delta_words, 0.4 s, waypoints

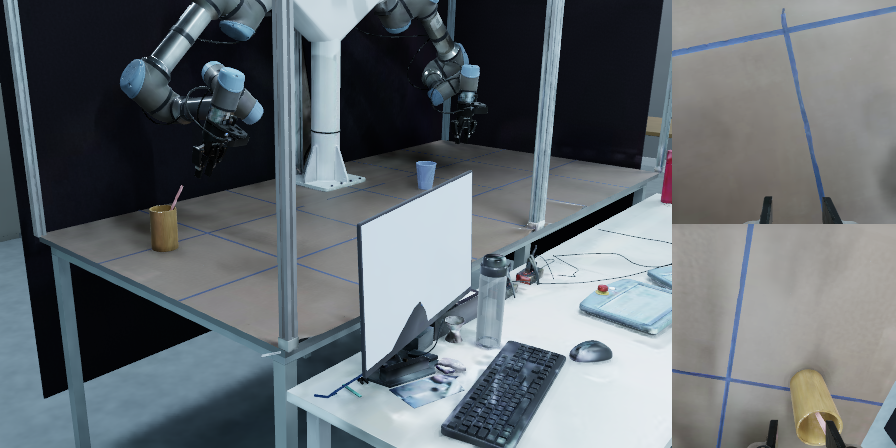R -398 481 2061, -33 94 10, -48 -8 -87, 43. L 551 559 3021, -6 100 -2, -82 -6 -58, 44. Camera 726, 0 30 95, 100 0 0

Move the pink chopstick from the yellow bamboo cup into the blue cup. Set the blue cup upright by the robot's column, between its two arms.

R left 47 up 7 tipaway 3 tipleft 6 open 1 L left 116 down 8 near 104 tipnear 2 tipleft 2
